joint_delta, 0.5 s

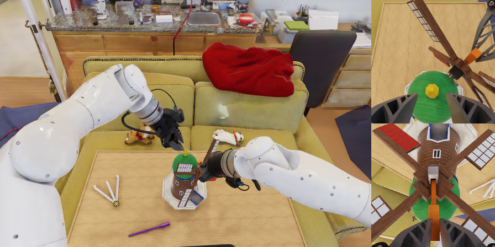R joints 1 -24 3 -124 -74 -50 25, 476 -74 322, 54 41 -74, -67 74 -8, 10. L joints -29 -76 49 -54 -84 11 -69, 541 -4 349, -2 -53 -85, -100 3 0, 29. Camera -36 18 979, 73 -5 -68, -5 -100 2

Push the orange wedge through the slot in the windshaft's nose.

R522501469500497512494490 L500500500500500500500501
